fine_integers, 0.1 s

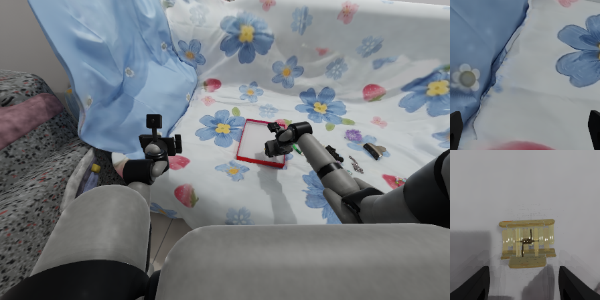R 601 -165 33, 44 13 -89, 25 -97 -1, 48. L 540 272 181, 93 1 -37, 1 -100 0, 89. Base. Camera 60 62 617, 69 -1 -72, -1 -100 1
60051,-16467,3295,-29582,-3776,-7234,4817,54010,27239,18089,-25963,-27,-17566,8877,0,0,0

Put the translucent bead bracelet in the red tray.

60050,-16467,3295,-29594,-3784,-7239,4875,54014,27242,18078,-25951,-20,-17577,8878,0,0,0
